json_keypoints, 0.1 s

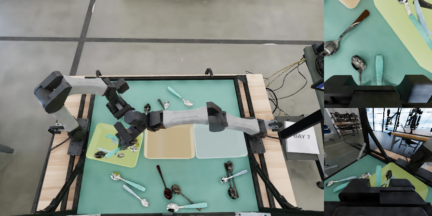R -80 219 106, -54 73 -41, 80 60 2, 12. L 171 275 15, -16 -14 -98, -61 79 -1, 45. Camera -297 19 1019, 42 0 -91, -1 -100 -1
{"right": {"points": [-14.3, 131.3, 155.5, -92.3, 209.2, 105.4, -66.9, 228.5, 105.9]}, "left": {"points": [189.9, 291.9, 132.2, 150.7, 301.1, 14.6, 190.6, 249.9, 15.2]}}

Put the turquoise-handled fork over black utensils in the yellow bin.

{"right": {"points": [-7.1, 136.4, 121.4, -78.1, 215.3, 64.6, -61.9, 227.1, 64.4]}, "left": {"points": [189.9, 291.9, 132.4, 150.9, 300.9, 14.8, 190.6, 249.8, 15.5]}}
